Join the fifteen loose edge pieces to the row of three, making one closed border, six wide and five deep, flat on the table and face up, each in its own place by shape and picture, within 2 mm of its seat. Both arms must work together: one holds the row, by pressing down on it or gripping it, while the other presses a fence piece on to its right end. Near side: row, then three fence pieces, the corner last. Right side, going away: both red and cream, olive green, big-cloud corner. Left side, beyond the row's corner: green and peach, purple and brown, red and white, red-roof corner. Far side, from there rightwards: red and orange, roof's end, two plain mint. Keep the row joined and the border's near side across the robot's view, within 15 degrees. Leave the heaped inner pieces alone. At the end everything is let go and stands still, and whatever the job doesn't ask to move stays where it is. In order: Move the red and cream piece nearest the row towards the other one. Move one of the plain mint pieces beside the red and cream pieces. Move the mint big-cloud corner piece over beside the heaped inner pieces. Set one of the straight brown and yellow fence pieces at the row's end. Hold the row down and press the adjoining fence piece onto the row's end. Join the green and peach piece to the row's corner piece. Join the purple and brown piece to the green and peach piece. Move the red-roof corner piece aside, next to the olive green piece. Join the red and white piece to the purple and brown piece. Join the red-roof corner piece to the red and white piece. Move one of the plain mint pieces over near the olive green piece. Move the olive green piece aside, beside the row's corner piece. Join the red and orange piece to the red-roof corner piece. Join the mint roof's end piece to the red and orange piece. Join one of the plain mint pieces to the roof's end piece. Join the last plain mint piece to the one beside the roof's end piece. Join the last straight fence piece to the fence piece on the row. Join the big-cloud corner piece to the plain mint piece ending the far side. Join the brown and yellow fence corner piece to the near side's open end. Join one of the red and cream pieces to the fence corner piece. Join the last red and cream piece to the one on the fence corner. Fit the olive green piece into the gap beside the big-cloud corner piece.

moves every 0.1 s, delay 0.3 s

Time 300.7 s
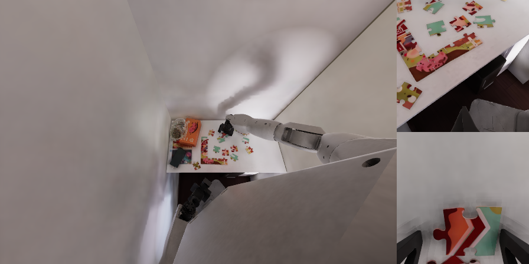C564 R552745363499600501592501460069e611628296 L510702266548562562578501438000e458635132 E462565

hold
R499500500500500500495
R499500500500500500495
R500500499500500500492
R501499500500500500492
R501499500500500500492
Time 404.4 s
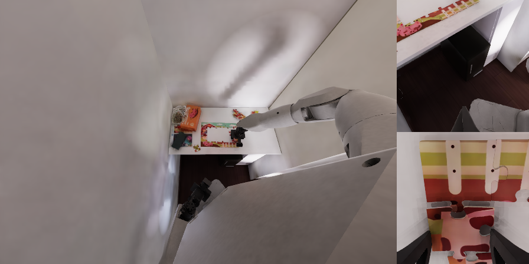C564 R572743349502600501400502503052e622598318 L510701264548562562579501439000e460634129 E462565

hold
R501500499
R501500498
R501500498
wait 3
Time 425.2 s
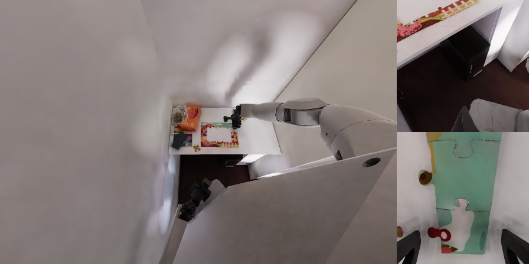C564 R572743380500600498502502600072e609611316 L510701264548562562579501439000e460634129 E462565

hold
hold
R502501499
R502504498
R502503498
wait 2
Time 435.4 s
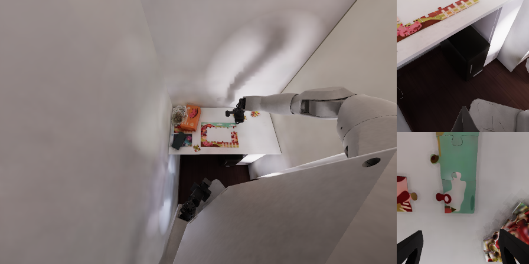C564 R574726384500600499501501600068e621599319 L510701264548562562579501439000e460634129 E462565

hold
hold
hold
hold
hold
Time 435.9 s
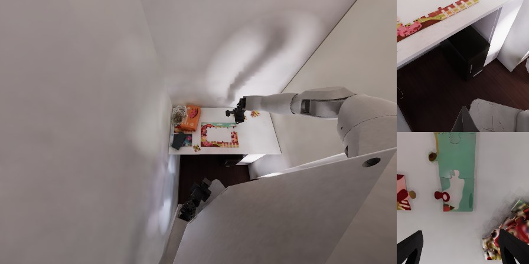C564 R574726383500600499501501600068e621599319 L510701264548562562579501439000e460634129 E462565

R487499492500498500508
R475499484500495500508
R476500486500496500500
R475500486500496500500
R473499485500496500500
R467498481500495501500
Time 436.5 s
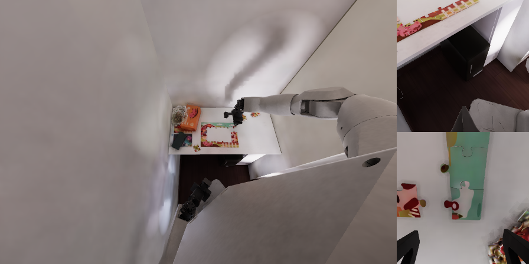C564 R567727378500600498498502600075e621600318 L510701264548562562579501439000e460634129 E462565

R479497491
R477498488500497501500
R474499486500497500500
R468499482500495500500
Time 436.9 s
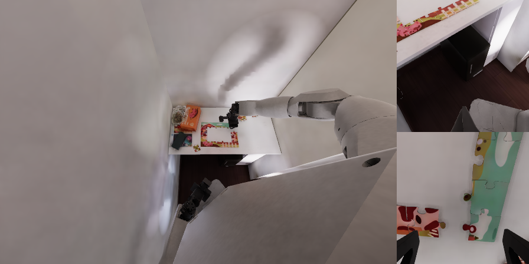C564 R557727371500600498492502600075e619601318 L510701264548562562579501439000e460634129 E462565

R476498489501497500500
R474498488500497501500
R473498486500496500500
R469498484501495500500
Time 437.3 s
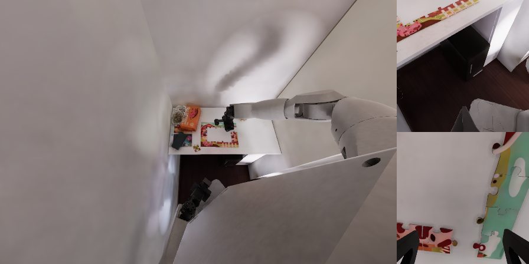C564 R548727365501600498488502599075e616603318 L510701264548562562579501439000e460634129 E462565

R477497490501497501500
R474498487500497501500
R473499485500496500500
R468498483500496501500e484503505
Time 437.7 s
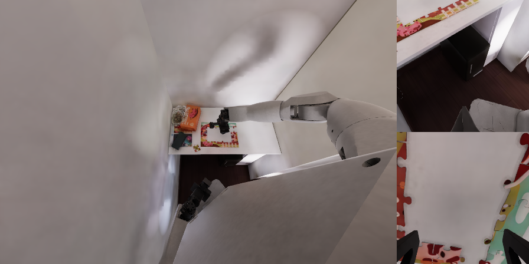C564 R538727359501600498483502599075e613606319 L510701264548562562579501439000e460634129 E462565

R475497489500497501500e489500506
R474496490501497501500
R470495490501496501500
R467496485501496501500
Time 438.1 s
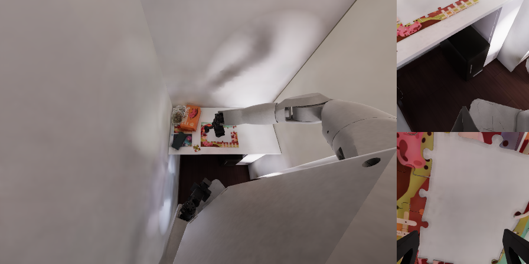C564 R530728352501600497479503598075e608608319 L510701264548562562579501439000e460634129 E462565

R477498489
R475499485500496501500
R473499484500496500500
R468498483500496500500
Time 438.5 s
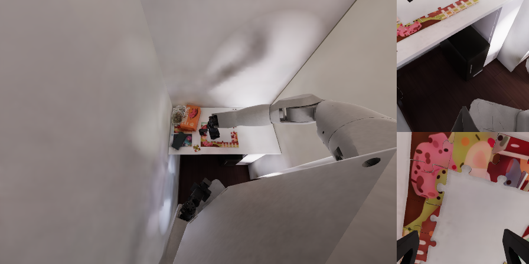C564 R519727347500600498475502597075e603610320 L510701264548562562579501439000e460634129 E462565

R475497490500497501500
R474498489500496501500e482502504
R473500486500496500500e479502504
R468499485501496500500
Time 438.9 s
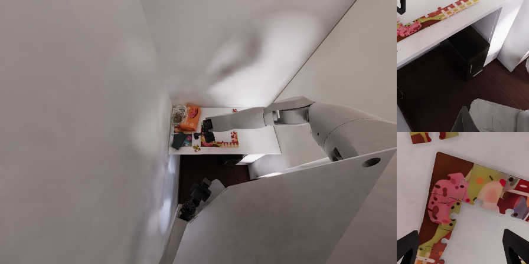C564 R509727341500600498471502596075e597613320 L510701264548562562579501439000e460634129 E462565

R474497491
R474501490500497501500
R475507488501496500500
R475510487501496500500
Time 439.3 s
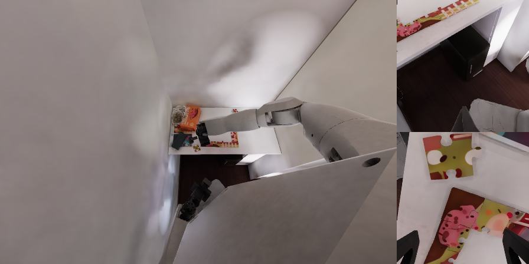C564 R500728335501600498466502594075e590615320 L510701264548562562579501439000e460634129 E462565

R480505489
R489509496500497501500
R497514502501497500500
R504517505501497499500
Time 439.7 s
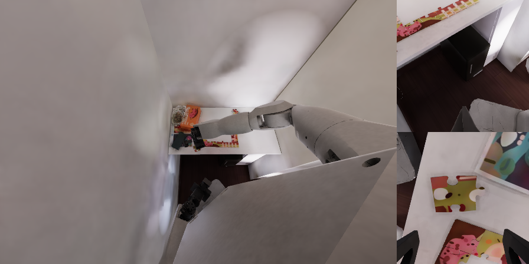C564 R492731329501600498462502592075e583618318 L510701264548562562579501439000e460634129 E462565

R500513502e491500501
R498508501
R495504501500498501500
R495503503501497501500
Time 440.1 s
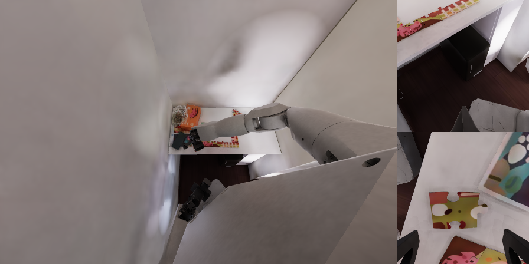C564 R493738330502600499459502591075e579620317 L510701264548562562579501439000e460634129 E462565

R498504503
R499506501500497500500
R499507500500497500500
R500505501
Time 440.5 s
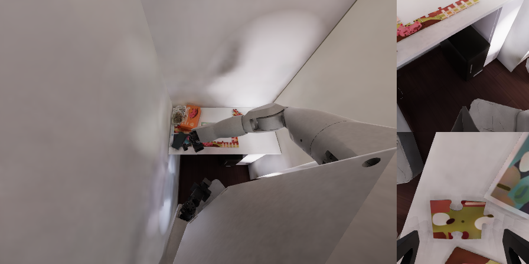C564 R492740330502600499457502590075e577621317 L510701264548562562579501439000e460634129 E462565

R498501502
R499499502
R500499502
hold
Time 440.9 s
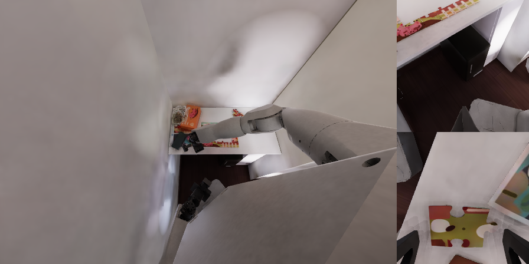C564 R492742329502600499454502589075e576621317 L510701264548562562579501439000e460634129 E462565

R500499502
R500499502
hold
R500502501
R500505500
R501507499
R500507498
R499504498
R500502498
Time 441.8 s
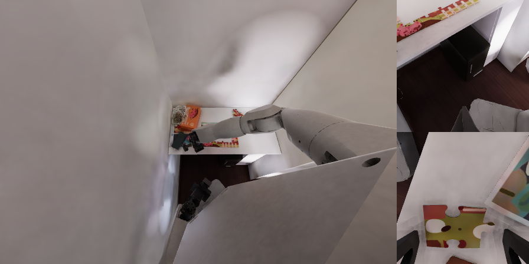C564 R492743330502600499454502589075e575622316 L510701264548562562579501439000e460634129 E462565

hold
hold
hold
R500499499500499500495
